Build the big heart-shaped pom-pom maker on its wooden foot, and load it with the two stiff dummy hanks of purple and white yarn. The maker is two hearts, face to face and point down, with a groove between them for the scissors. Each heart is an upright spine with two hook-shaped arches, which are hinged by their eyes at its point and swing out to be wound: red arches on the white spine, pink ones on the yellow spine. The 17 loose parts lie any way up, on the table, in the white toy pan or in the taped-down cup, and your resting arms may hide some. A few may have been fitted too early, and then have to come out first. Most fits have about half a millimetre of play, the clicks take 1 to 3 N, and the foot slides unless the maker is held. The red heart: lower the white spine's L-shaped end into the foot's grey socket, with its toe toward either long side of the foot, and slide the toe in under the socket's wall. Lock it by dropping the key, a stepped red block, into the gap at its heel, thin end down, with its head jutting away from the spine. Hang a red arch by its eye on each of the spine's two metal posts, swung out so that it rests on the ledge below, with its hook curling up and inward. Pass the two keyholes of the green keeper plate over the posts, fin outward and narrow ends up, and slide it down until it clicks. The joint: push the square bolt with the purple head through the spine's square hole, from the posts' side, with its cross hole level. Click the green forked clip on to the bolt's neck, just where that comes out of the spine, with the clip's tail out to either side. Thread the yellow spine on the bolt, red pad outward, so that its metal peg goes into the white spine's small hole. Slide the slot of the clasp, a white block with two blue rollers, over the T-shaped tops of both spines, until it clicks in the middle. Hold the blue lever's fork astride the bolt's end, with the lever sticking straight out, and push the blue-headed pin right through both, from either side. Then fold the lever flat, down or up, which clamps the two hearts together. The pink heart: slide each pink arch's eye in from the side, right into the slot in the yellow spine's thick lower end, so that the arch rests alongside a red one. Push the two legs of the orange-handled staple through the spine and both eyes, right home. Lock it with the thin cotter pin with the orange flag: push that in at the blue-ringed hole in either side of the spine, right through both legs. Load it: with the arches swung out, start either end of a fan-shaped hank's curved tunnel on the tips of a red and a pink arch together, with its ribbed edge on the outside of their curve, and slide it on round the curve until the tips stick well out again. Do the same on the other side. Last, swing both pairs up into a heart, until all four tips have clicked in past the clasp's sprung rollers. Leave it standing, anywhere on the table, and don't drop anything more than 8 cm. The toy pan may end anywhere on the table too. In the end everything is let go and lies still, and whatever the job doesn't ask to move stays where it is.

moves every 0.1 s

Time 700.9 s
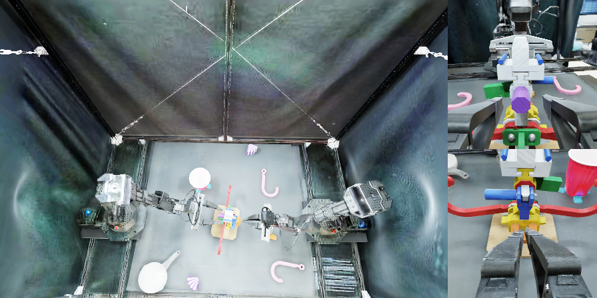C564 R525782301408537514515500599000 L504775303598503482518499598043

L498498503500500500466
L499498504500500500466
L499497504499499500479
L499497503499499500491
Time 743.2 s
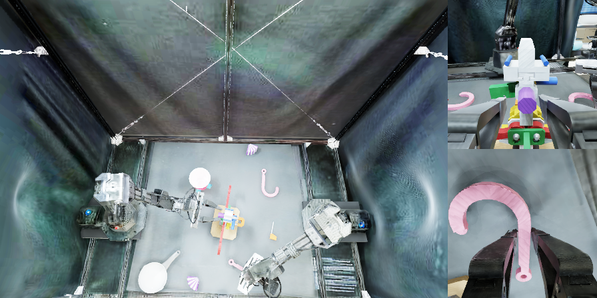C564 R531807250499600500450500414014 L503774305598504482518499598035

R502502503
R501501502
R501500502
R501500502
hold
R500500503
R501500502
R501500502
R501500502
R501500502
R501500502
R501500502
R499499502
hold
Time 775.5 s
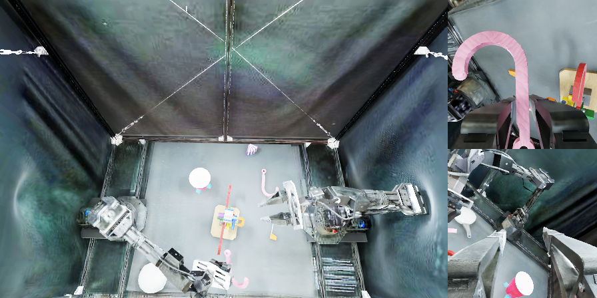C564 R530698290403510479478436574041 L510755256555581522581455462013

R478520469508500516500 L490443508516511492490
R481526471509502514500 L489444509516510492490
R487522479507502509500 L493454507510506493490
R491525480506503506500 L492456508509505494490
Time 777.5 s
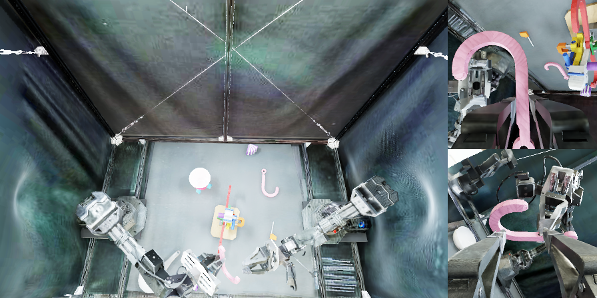C564 R520736252410486460494411545041 L504733261565568535569467436013

R500508495 L499487501498501497490
R500507497499498499500 L500487502498500497490
R500506496499497499500 L499486502499500497490
R501507496500497499500 L499488502
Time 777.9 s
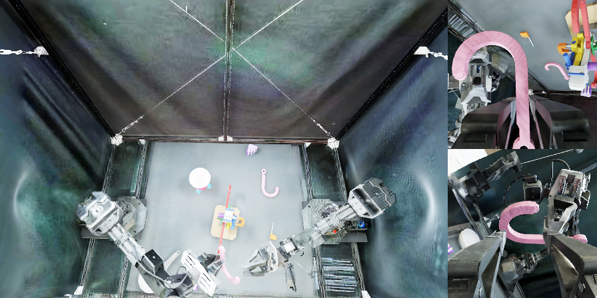C564 R520739250411487456492411544041 L504733261565568535569466436013

R501505499 L499488502
L499488501498500497490
L500488502499500497490
L499488501499500497490
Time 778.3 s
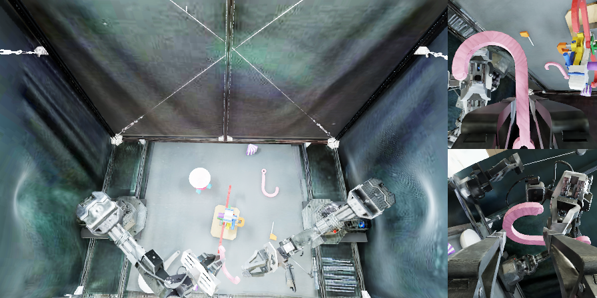C564 R520739249411487456491410543041 L504733261565567535569467436013

R501502501 L499488501498500497490
R500500501 L499488501498500498490
L499488502498500498490
L499487502498500497490
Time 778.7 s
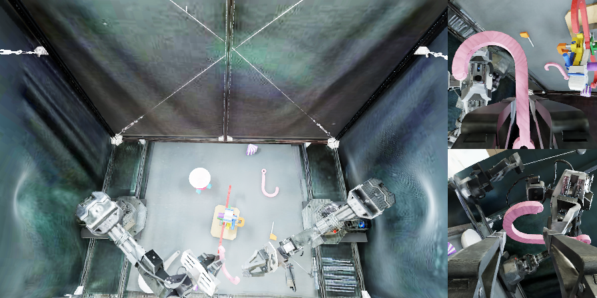C564 R520740249411487456491411544041 L504733260565568535569467436013

L500487503498500497490
L500487502499500497490
L500487503499500497490
L499487502499500497490
L500488502499500497490
L499487503499500497490
R493506498500501503500 L500488502499500497490
R487513494500501506500 L500489502
R483515493500502508500 L499488501498500497490
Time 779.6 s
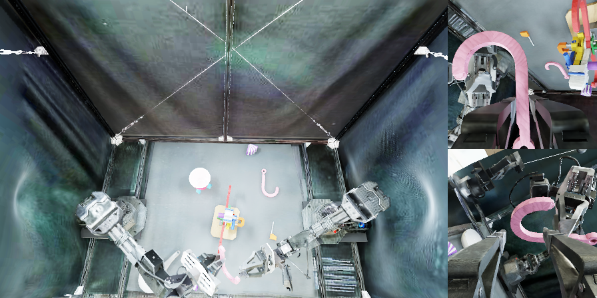C564 R517744249411485456494411544041 L504733261565567535569466436013

R483511492500501508500 L499488502
R487507493500501507500 L499489502
R488500494500501505500 L499488502
R488494495500501503500 L499488503
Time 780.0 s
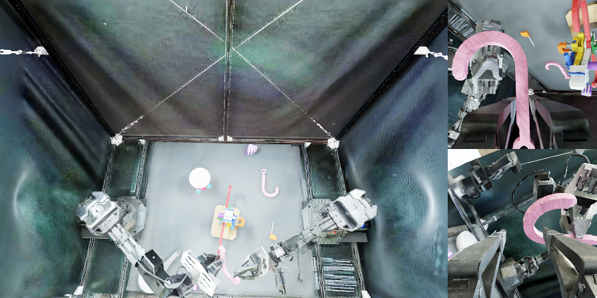C564 R513747247412480458499410545041 L504733260565567535569466436013

R489493495 L499488502
R491494495 L499489502
R491494496 L499488503
R491494496 L499488502
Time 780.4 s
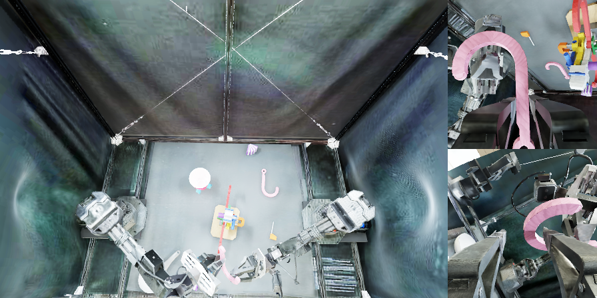C564 R510747245412480458499411545041 L504733260565567535569466436013

R491494496 L499488503
R493494497 L499488503
R496494498 L499488502
R497495499 L499488502
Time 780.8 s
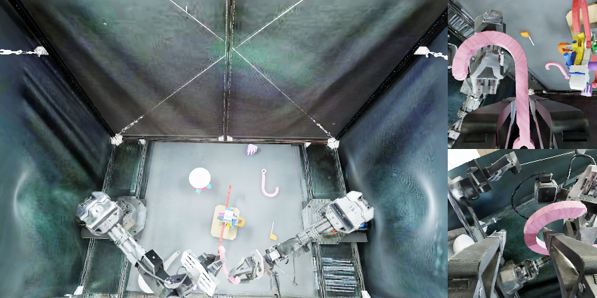C564 R508746244412480458499411545041 L504733260565567535569466436013

R498495499 L499488503
R498495499 L499488503
R499495499 L499488503
R499495500 L499488503
R499496500 L499488503
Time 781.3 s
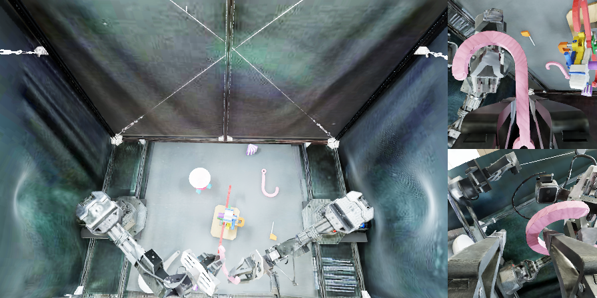C564 R508746244412480458499410544041 L504732261566567534569465436013

R499496499 L499491502
R499496500 L500494501
R499497500 L500494501
R500497500 L500496501
R499497500 L500496501
R499497500 L500495501
R499497500 L500495501
R500497500 L500495501
R500497500 L501496500
R500497500 L501496500
R500498500 L501496501
R500498499 L501496501
R500497499 L501496500
R500494500 L501496501
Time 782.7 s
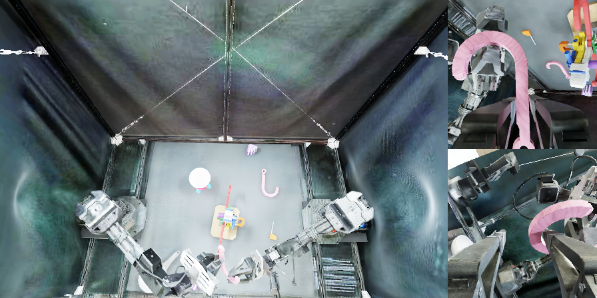C564 R508746244412479458500410544041 L504731261566567534569465436013

R499492501 L500496501
R499488501 L501496501
R499486501 L501497500
R500487501 L501497501
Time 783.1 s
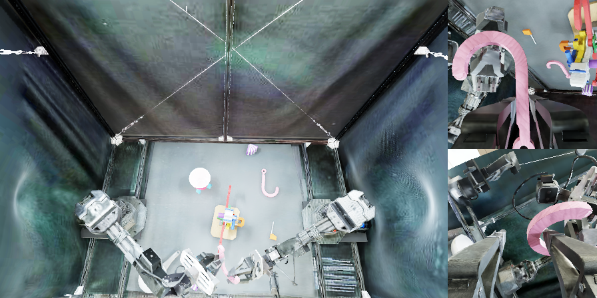C564 R508744244412480458499410544041 L504731261566567534568464436013

R500490501 L501498501
R501492500 L501498500
R501492500 L501498501
R501492500 L501498500
R501492500 L501498501
R500492501 L501498500
R501492500 L501498500
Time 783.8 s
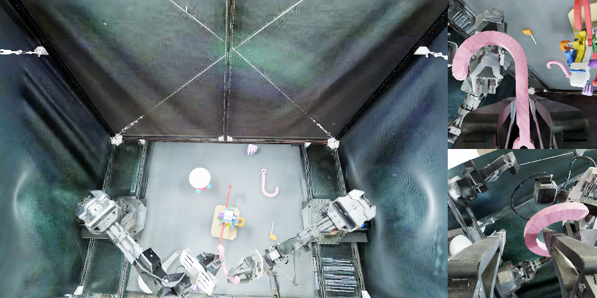C564 R508743244412480458499410544041 L504730261566567534568464436013

R500494500 L501498500
R500495500
R500495500
R500496500
R500495500 L501498500
R501496500
R500497500
R500497500
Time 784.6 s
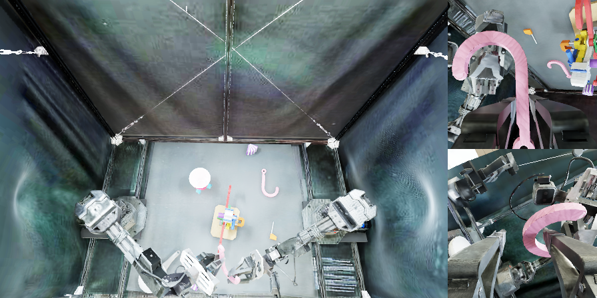C564 R508742244412479458500410544041 L504730261567566534568464437013

hold
R500497500
R500498500
R500498500
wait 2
R501497500
R502494501
R502496501
hold
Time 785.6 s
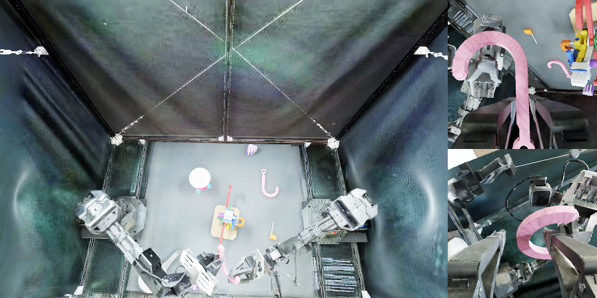C564 R508740245412478458501410545041 L504730261567566534568464437013

hold
hold
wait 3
R500501500500500500460
R500502500501500500460
